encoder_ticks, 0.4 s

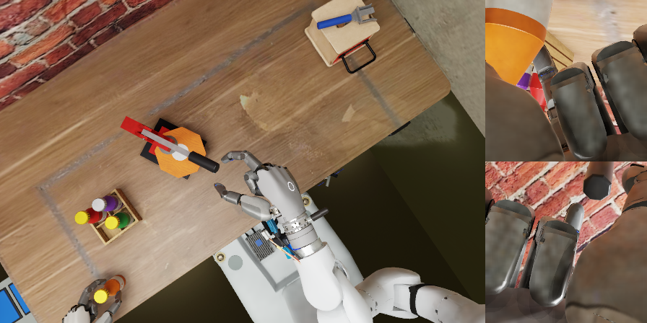R joints -60 -3 -52 -147 -63 -73 -1, 486 7 340, 65 61 -46, -66 75 6, 40, tips -69 -136 233, -65 -187 234, -33 -144 134, -12 -146 130, 7 -153 122. L joints 79 37 -33 -71 18 -49 -25, 406 453 53, 22 -61 -76, 94 34 0, 40, tips -58 139 219, -58 191 221, -24 149 122, -4 151 119, 16 156 110. Camera 450 -7 979, 6 -5 -100, -55 -83 1
1370,2015,1452,381,1335,1215,2042,40,-69,-136,233,-65,-187,234,-33,-144,134,-12,-146,130,7,-153,122,2942,2465,1669,1235,2256,1488,1769,40,-58,139,219,-58,191,221,-24,149,122,-4,151,119,16,156,110

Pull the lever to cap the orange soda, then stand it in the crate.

1370,2015,1452,381,1335,1215,2042,43,-68,-137,233,-65,-186,234,-33,-144,134,-12,-146,130,7,-153,122,2974,2467,1644,1169,2218,1529,1737,32,-58,139,219,-58,191,221,-24,149,122,-4,151,119,16,156,110
